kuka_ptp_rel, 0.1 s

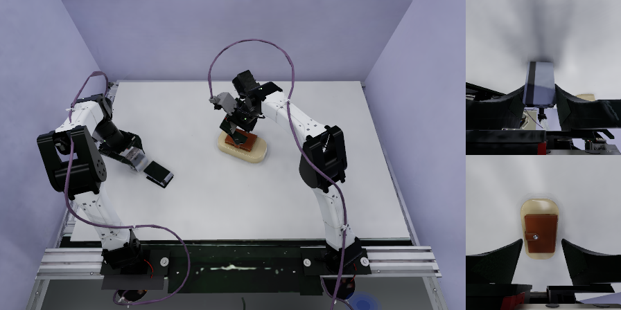R joints 30 132 122 -57 -14 -32, 429 -18 88, 19 41 -89, 91 -40 1, 85. L joints 16 117 90 -68 6 -48, 339 358 54, -6 -12 -99, 90 -43 0, 55. Camera -111 11 849, 50 0 -86, 0 -100 0

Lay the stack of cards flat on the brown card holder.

R: PTP_REL {A1 -0.22, A2 -2.23, A3 -2.64, A4 0.66, A5 0.67, A6 1.47}
R: GRIP(86.2)
L: PTP_REL {A1 -0.01, A2 -0.25, A3 0.27, A4 -0.52, A5 0.00, A6 -0.01}
L: GRIP(41.7)
